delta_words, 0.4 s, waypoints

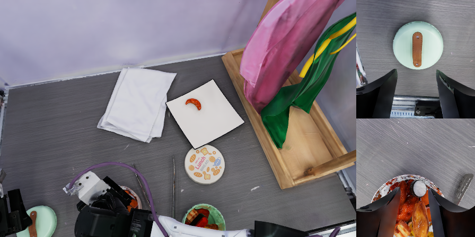R -198 677 78, -58 61 54, 68 -2 74, 44. L -428 667 10, -7 96 28, 96 -1 27, 57. Camera 769, 0 90 43, 100 0 0

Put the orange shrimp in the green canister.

R right 54 up 37 away 68 tipnear 2 cw 1 close 7 L right 0 tipaway 0 open 1
